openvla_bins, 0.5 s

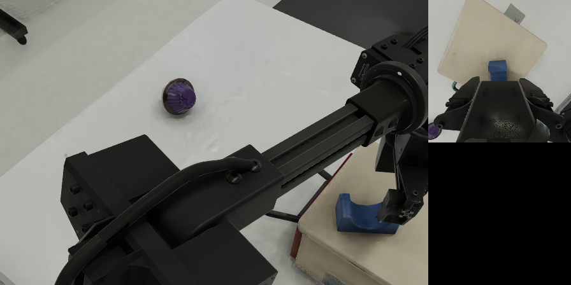R 169 42 530, -3 63 78, -13 77 -62, 50. Camera 619, 0 -61 -79

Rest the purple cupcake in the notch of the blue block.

90 93 152 131 143 144 254
